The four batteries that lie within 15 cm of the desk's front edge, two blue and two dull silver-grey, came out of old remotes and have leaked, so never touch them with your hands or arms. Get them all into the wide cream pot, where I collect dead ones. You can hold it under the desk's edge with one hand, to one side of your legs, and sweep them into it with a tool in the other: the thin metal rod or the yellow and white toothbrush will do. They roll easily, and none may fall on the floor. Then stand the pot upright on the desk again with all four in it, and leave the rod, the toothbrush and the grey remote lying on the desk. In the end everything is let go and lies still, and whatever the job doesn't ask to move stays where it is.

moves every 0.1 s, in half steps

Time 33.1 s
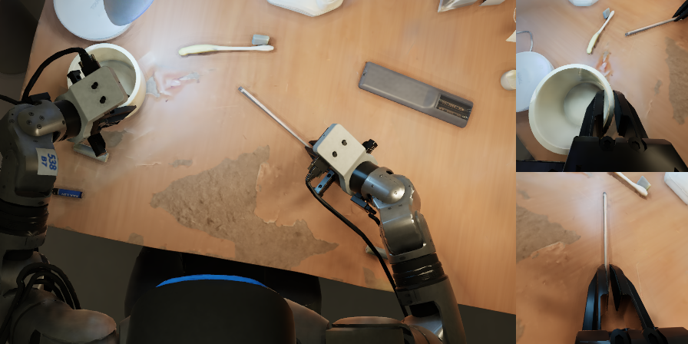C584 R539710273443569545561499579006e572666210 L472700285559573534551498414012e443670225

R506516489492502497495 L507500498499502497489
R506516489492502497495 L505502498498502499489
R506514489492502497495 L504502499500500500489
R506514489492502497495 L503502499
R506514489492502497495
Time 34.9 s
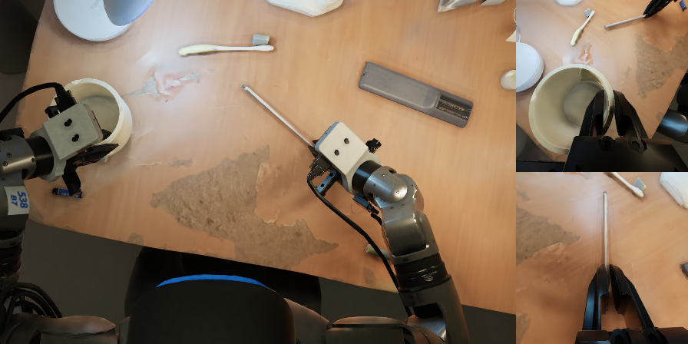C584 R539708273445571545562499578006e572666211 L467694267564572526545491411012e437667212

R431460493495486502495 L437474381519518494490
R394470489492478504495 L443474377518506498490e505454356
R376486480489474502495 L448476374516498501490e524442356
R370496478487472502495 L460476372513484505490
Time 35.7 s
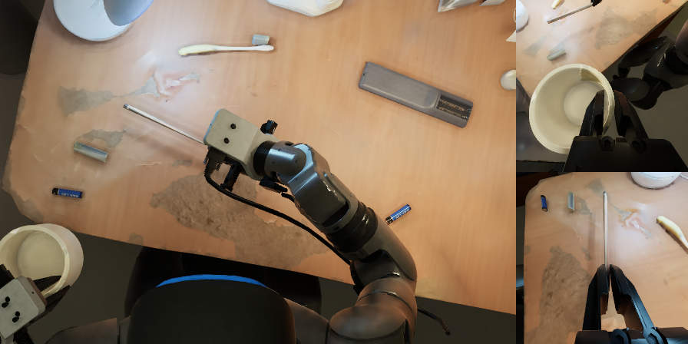C584 R498701271433572519537509592006e556672232 L453692219556572540562495422012e457652167

R380504480489472496495 L482516411501476511490
R402506483491476497495 L493550453502492505490
R422504486492482497495 L499578472499504504490
R460504493497490497495 L503598484497514501490e474540521
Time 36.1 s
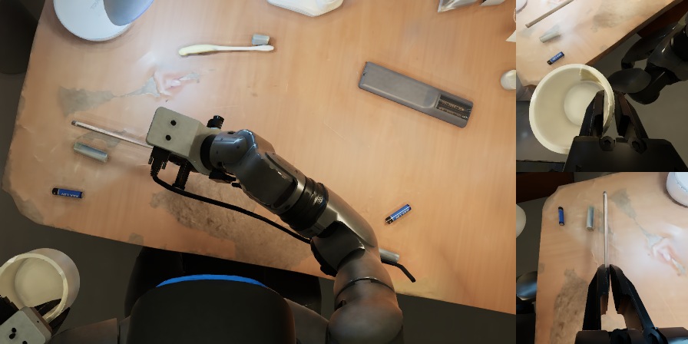C584 R483702269433574507526514595006e545671239 L452701213552572545565500424012e462652166

R479498495500494500495 L505606480496516501490e470540526
R492496499 L505610479494518500490
R492494499 L507612479496516499490
R492492499 L507602473494516498490
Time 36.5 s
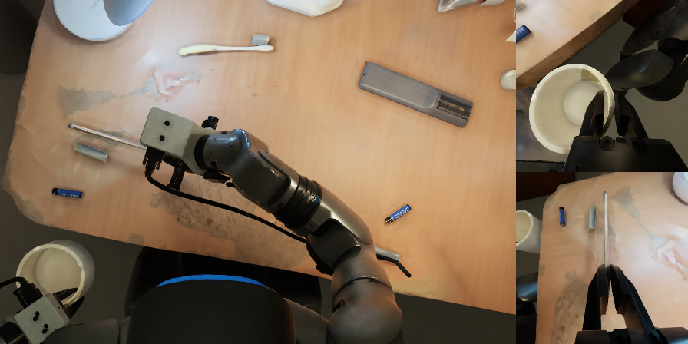C584 R482703268434575506526515595006e543671240 L453718214556572541558501419012e458661172

R492492499 L505592472494516498490
R491492501 L507574479494516500490
R494494500 L506560489494516500490
R496496499 L507530505494516500490
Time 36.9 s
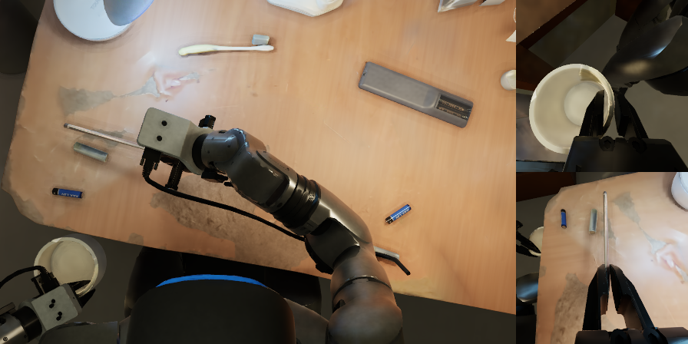C584 R481702268433574507525514596006e543670240 L454732215560572535550501414012e453670183

L506504515494514500490
L505488523496514499490
L503484533498512499490
L503486528498510499490
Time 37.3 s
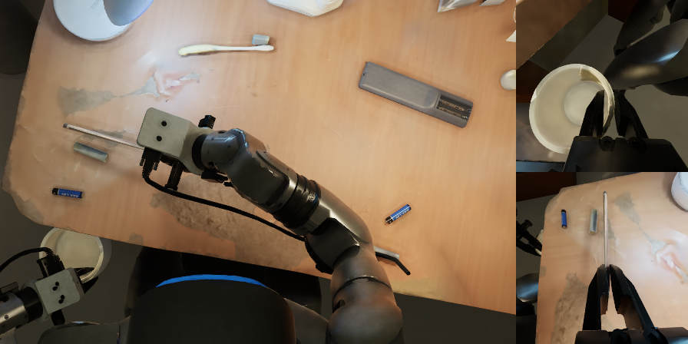C584 R481702268433574507524514596006e543670240 L455732221563573528542499409012e452671186

L502486526500508500490
L500492513
L497494503
L498498495
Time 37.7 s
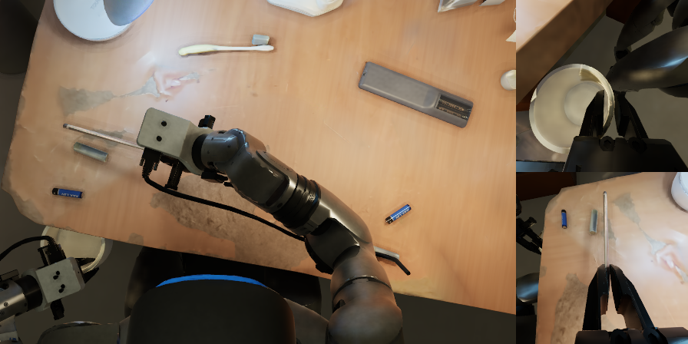C584 R481702268433574507524513596006e543670240 L456731224563573527539499408012e452671186

L498498495
L498498495
L498498495
L498498495
L499498496
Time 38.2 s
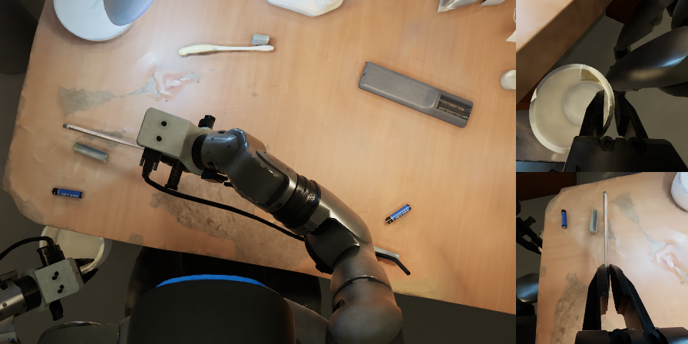C584 R481702268433574507524513596006e543670240 L455730223563573527539499408012e452671186

hold
hold
hold
hold
R496514499 L499502496
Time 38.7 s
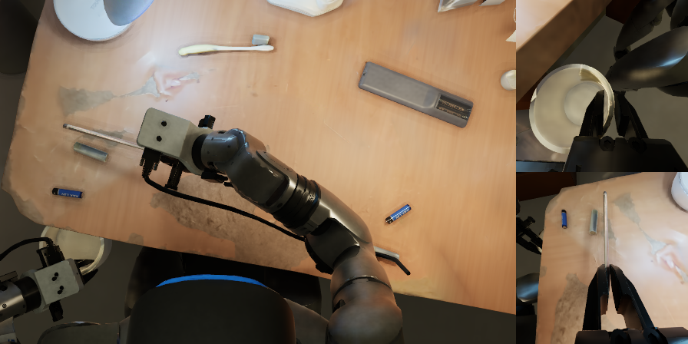C584 R481702268433574506524514596006e543671240 L455730223564573527539499408012e452671186

R491530497 L498502493
R486540497 L498502493
R485542499501500498495 L498502495
R489528482499500497495
